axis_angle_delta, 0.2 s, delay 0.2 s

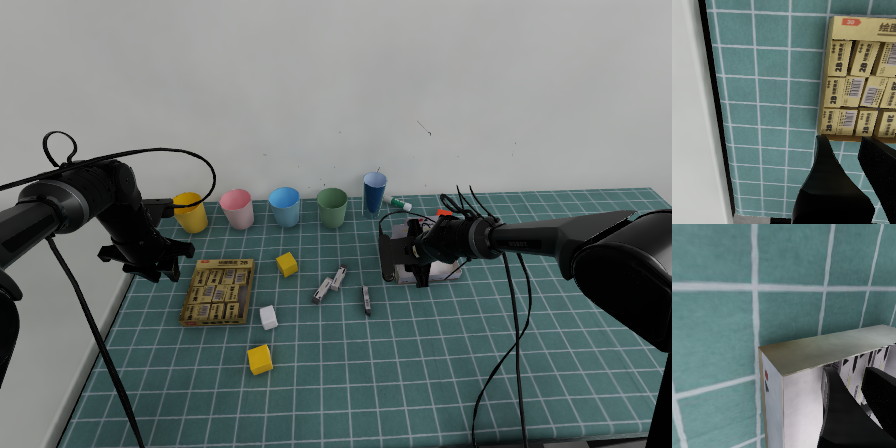R 432 -136 21, 45 3 -89, 89 5 45, 24. L 336 352 122, 0 1 -100, 4 -100 -1, 28. Camera 25 49 603, 66 -3 -75, -3 -100 1

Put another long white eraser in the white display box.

right position: -0.9 0.9 3.9; rotation: -0.45 0.10 0.89 6.2; gripper: 2.3
left position: 0.0 0.0 0.0; gripper: 2.7
